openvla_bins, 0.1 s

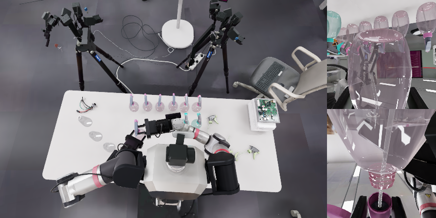R -155 129 1036, -99 15 -7, 17 93 -31, 29. L -160 168 1119, 40 -63 66, -90 -42 14, 70. Camera 1386, 0 -32 -95

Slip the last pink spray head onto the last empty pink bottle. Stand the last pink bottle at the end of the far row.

129 128 129 128 129 128 0 128 128 128 128 128 128 87
